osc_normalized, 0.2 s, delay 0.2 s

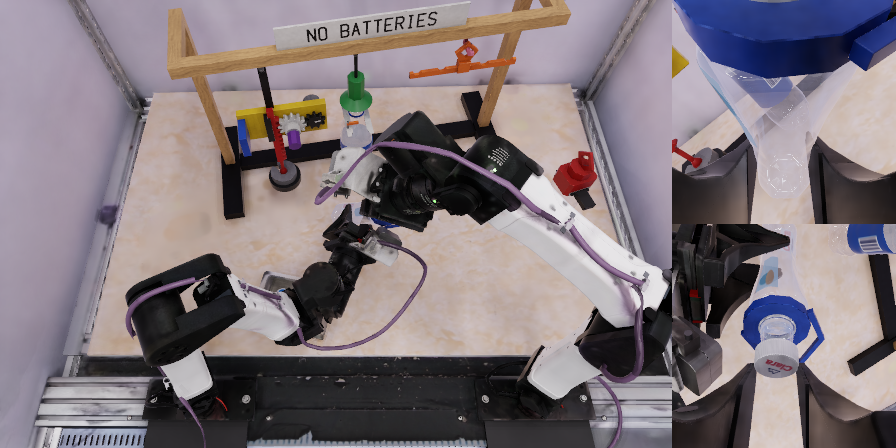R 240 -53 302, 40 40 -82, 91 -22 34, 29. L 298 7 181, 92 -38 10, -27 -80 -54, 34. Camera -157 16 960, 49 4 -87, 1 -100 -4

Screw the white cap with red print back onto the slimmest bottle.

[0.006, 0.005, -0.023, 0.001, 0.005, -0.002, 1.00, 0.000, 0.000, 0.000, 0.000, 0.000, 0.000, 1.00]
